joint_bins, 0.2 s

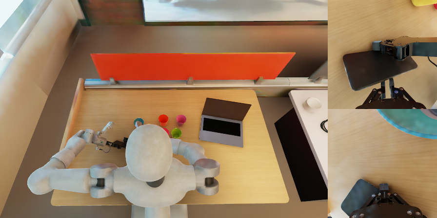R joints 39 -4 -80 -66 122 6 -41, 350 239 12, 21 57 -80, -13 -79 -60, 0. L joints -25 75 58 -95 -82 50 -25, 289 274 62, -1 -57 -82, -27 -79 55, 8. Camera -139 -29 1341, 50 -2 -87, -3 -100 0

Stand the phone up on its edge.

128 128 128 128 128 128 128 7 128 129 127 124 122 130 138 31
